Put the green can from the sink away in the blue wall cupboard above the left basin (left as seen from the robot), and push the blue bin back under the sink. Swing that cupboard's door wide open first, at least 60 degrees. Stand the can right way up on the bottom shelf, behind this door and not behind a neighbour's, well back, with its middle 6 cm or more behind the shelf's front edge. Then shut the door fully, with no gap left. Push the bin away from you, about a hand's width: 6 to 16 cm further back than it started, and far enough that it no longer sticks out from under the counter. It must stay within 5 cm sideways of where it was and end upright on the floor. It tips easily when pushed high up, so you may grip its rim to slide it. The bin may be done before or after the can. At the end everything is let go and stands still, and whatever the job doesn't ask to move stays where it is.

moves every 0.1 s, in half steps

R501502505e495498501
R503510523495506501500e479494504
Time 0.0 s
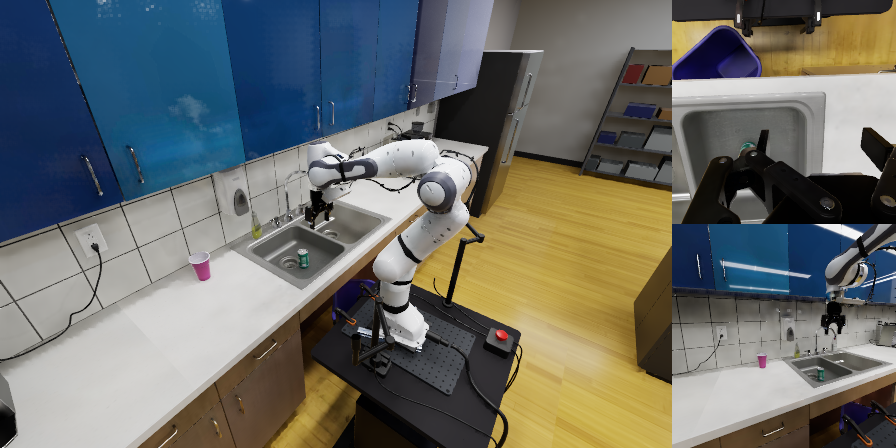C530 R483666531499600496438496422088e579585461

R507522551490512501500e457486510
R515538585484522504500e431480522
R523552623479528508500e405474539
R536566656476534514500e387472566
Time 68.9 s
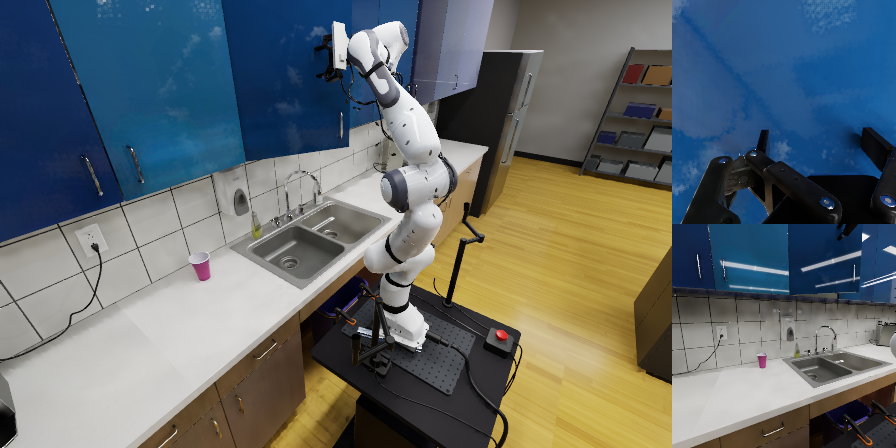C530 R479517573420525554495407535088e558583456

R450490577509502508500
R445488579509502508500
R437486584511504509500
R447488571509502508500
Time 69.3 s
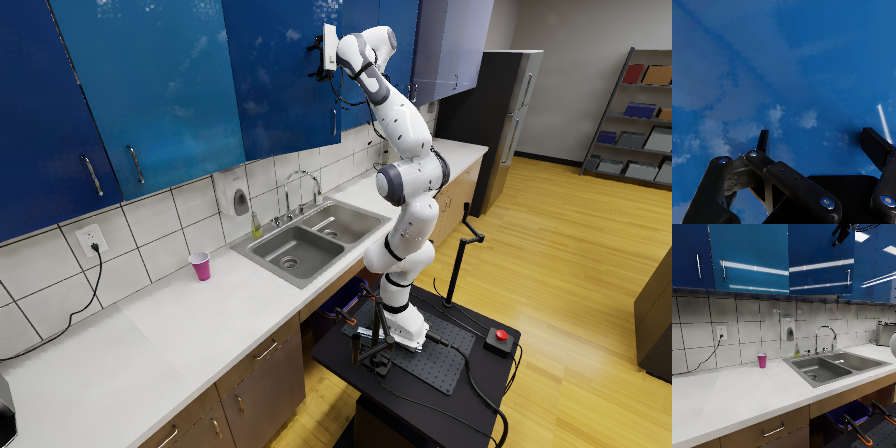C530 R471517582419522555497406534088e555582463

R446488568509502508500
R449488563509502508500
R452486558509504508500
R456488551509504508500
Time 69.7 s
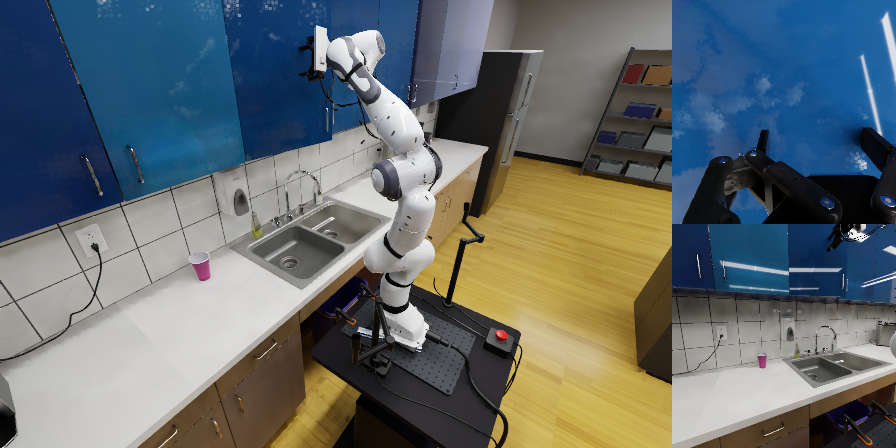C530 R463516588418519554500406533088e553581470

R464490546508504507500
R472490539508504507500
R485490533507506504500
R490490529505506503500
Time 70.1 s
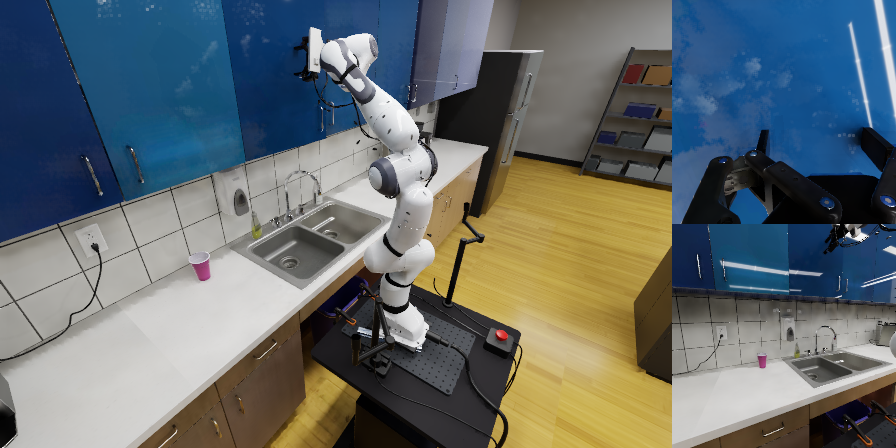C530 R458516593418516555503405531088e551581474

R491492527506506501500
R489492526505506503500
R488492528503506502500
R488494528503504502500
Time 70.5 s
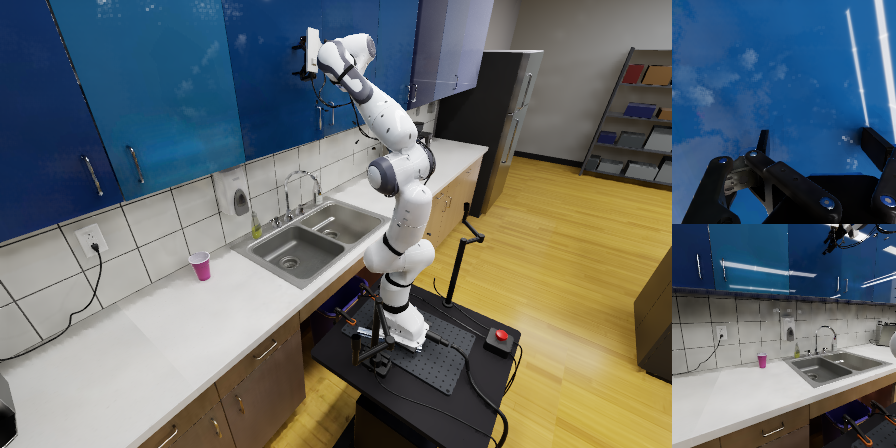C530 R456516594418516555502405530088e550581476

R489494526
R496494523502504504500
R500494521502506504500
R502494517502506504500
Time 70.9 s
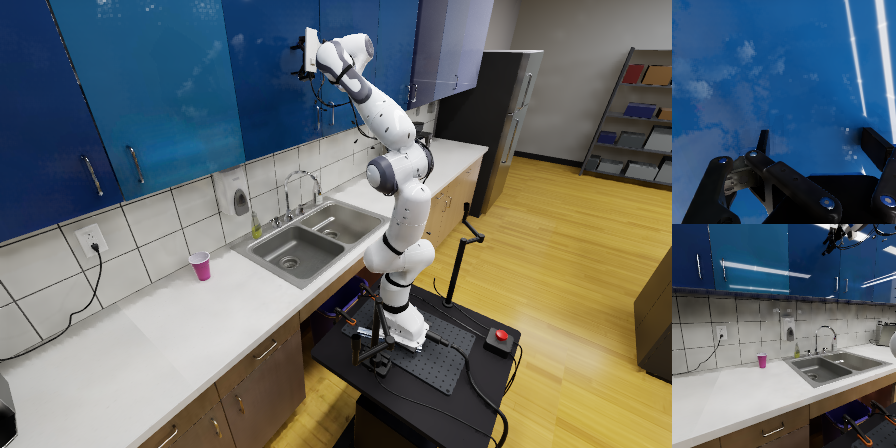C530 R454516595418515555502405530088e549581478

R503494515503506502500
R504494514503506502500
R502496513
R501500510
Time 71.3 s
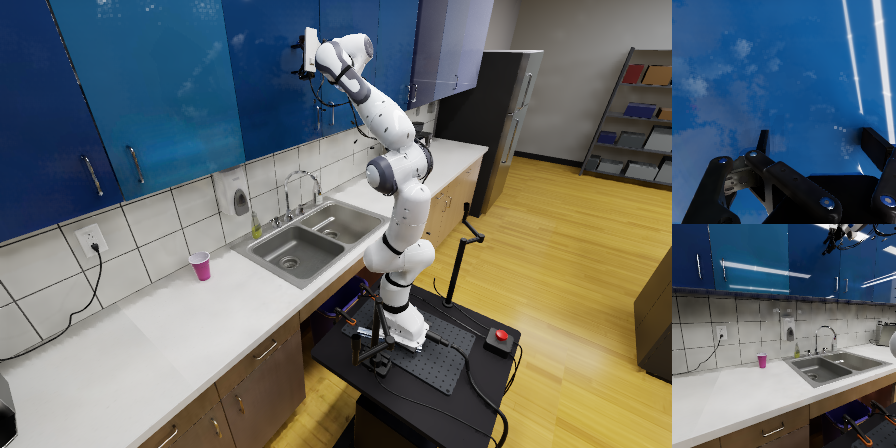C530 R455515596419514556503404529088e549581478

R500500507
R499502506
R500502504
R498504503
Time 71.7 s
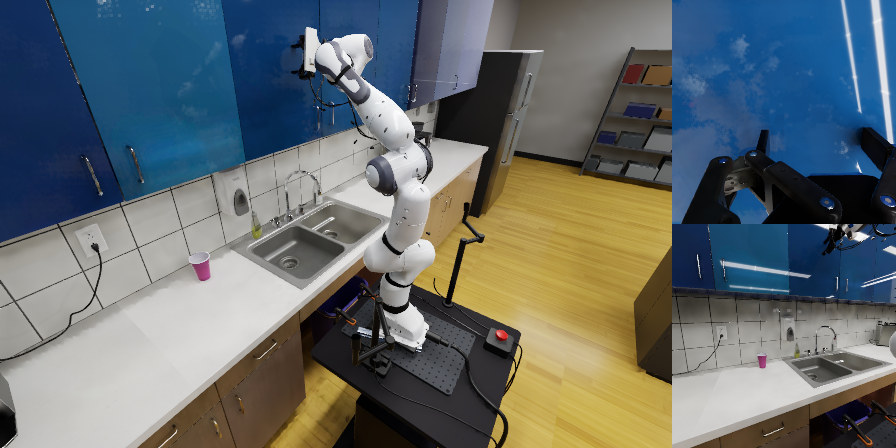C530 R455515597419514557504404529088e549581478

R498504503
R512502491
R526502480
R534502474
R541502466
R541506462
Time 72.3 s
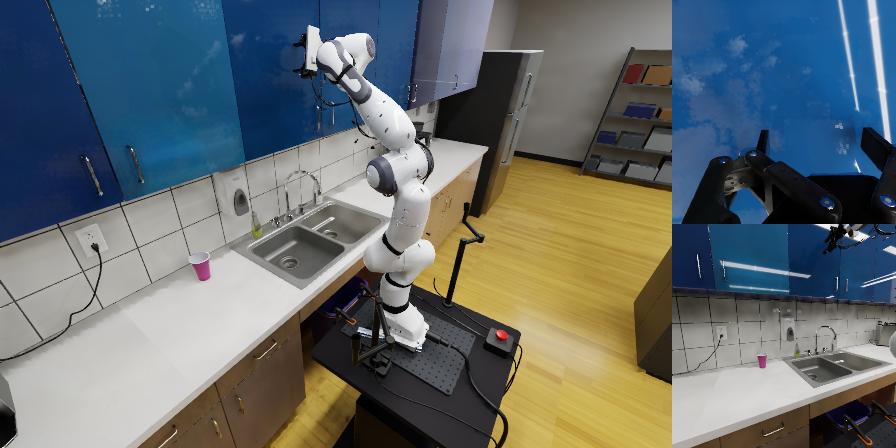C530 R457513596419513558505404529088e549581478

R539512460
R535516460
R533518464500496496500
R532518465500496496500
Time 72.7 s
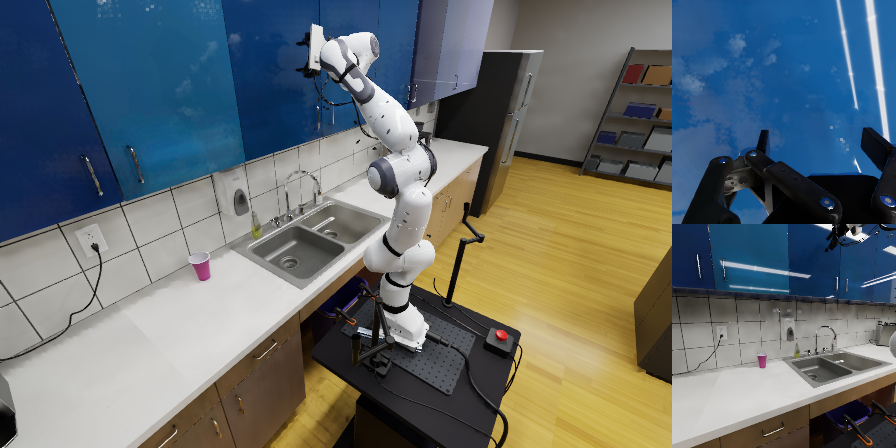C530 R461512594420512558506404529088e550581474

R532518465500496496500
R528518468500496496500
R522518471500496496500
R518518473500496496500
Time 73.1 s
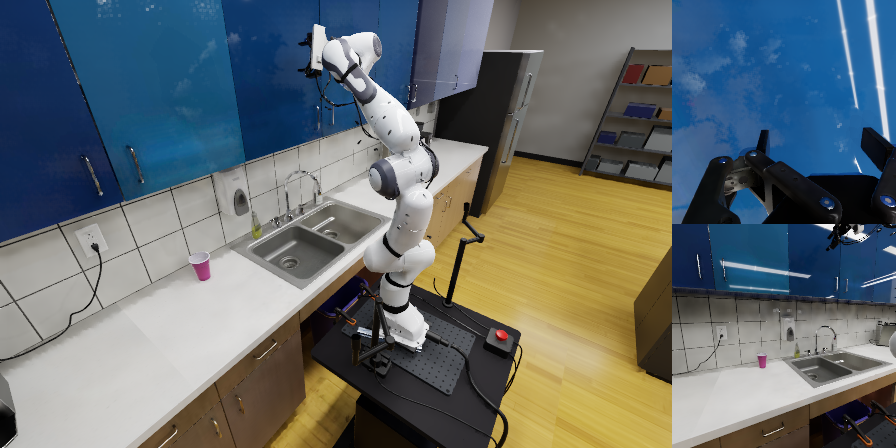C530 R462513592420512558506404529088e551581472

R516518477500496496500
R517516480500496496500
R517516480500494496500
R516512481
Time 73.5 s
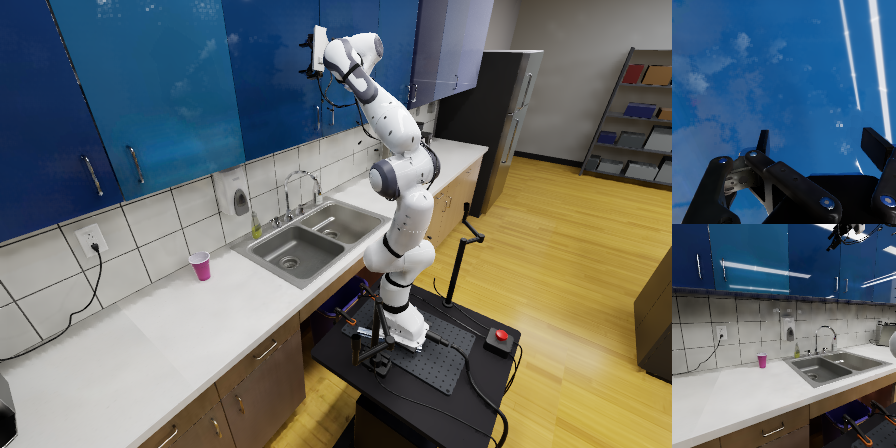C530 R464514591419514557505404529088e552581470

R509508484
R503504490
R496502495
R495502501
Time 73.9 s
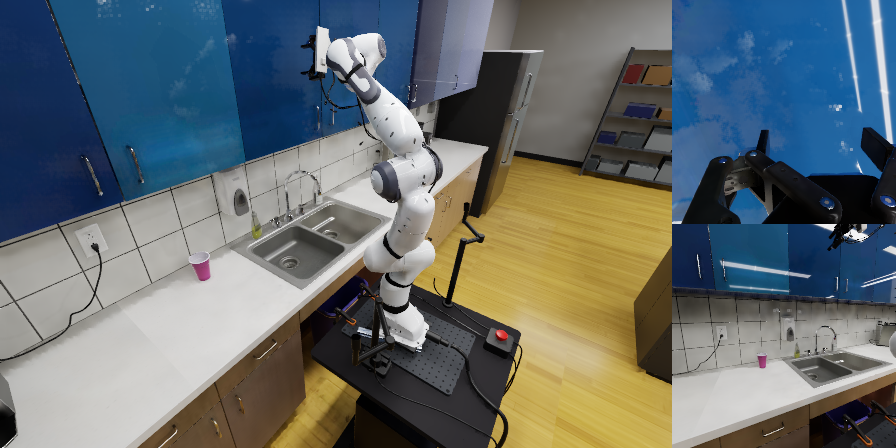C530 R465515589419514557503404529088e552581468

R495500504
R497498505
R497494505
R497494505
R497494505
R497494505
R498494503
R498492503
R499492502
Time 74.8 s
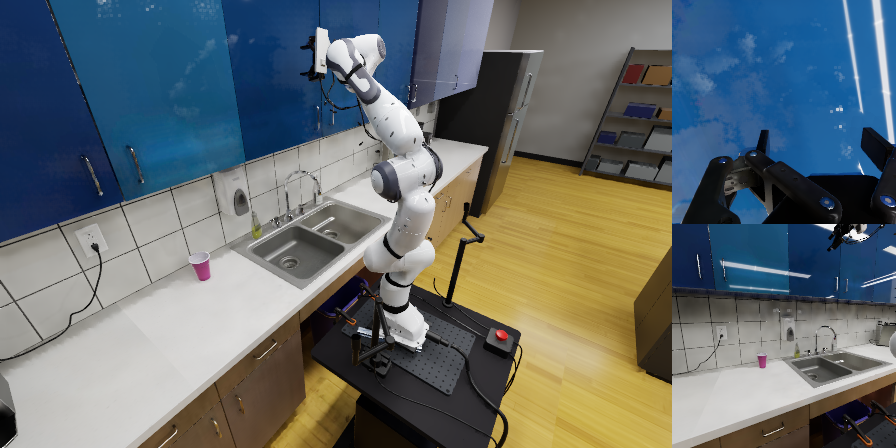C530 R464515589419515556503404529088e552581468

R499492502
R499494502
hold
hold
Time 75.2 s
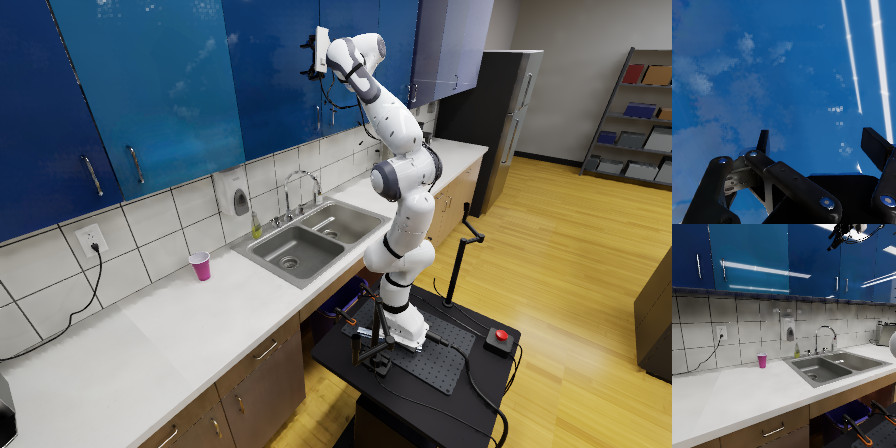C530 R464515589418514556503404529088e552581468

hold
hold
hold
hold
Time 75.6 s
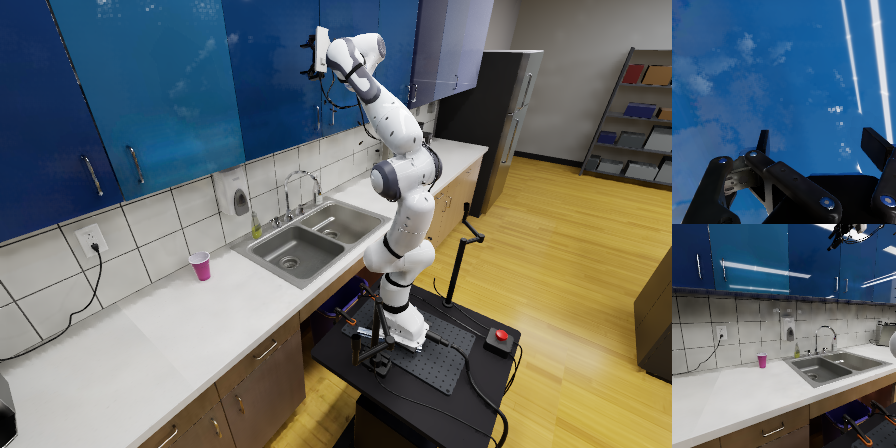C530 R464515589418514556503404529088e552581469

hold
hold
hold
hold
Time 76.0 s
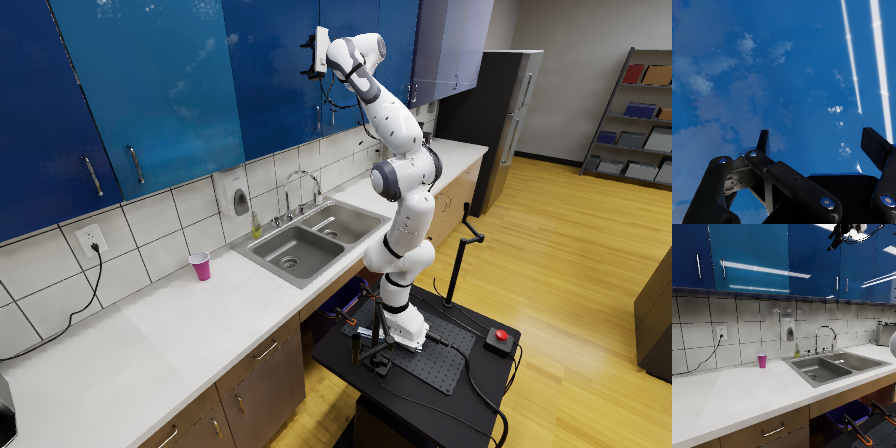C530 R464515589418514556503404529088e552581469

hold
hold
hold
hold
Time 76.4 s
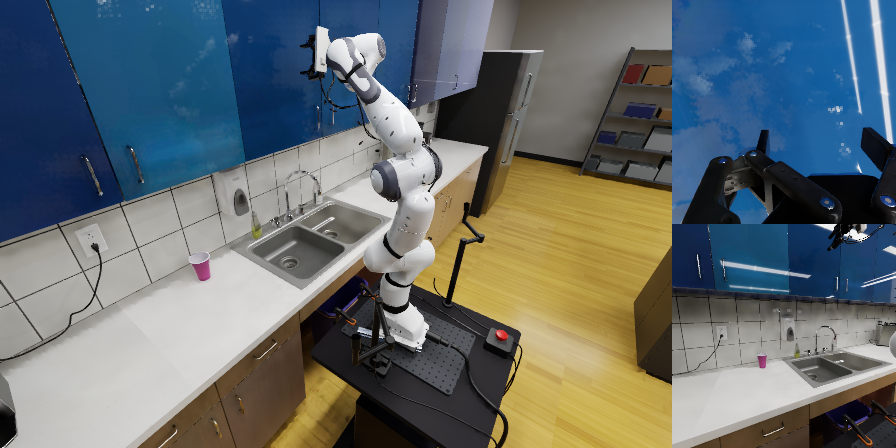C530 R464515589418514556503404529088e552581469

done
